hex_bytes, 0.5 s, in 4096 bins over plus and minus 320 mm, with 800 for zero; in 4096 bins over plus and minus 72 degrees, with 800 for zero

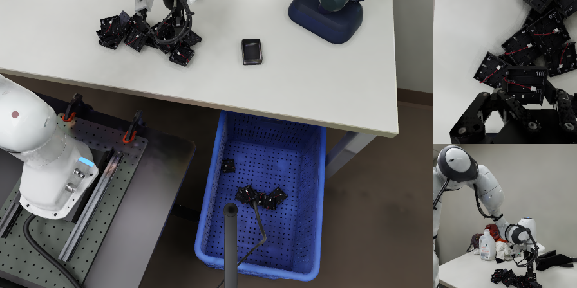R -110 750 690, -1 100 3, -8 -3 100, 59. Camera 831, 0 92 39, 100 0 0

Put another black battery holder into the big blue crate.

8038037F4800800800CA3
